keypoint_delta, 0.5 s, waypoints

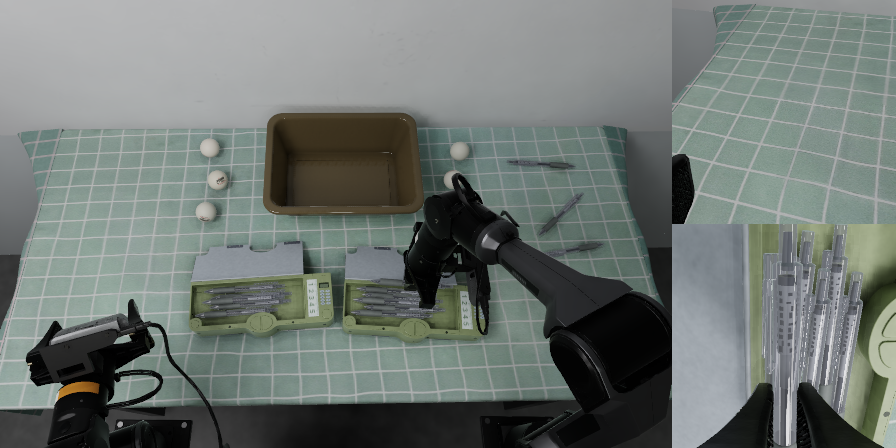R 141 783 258, -13 99 -11, -2 -11 -99, 10. L -339 689 168, -31 43 85, 95 5 32, 99. Camera 871, 1 91 43, 100 -1 0

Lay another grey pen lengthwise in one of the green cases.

R499516497498498489498499503 L500499500504501502496500499
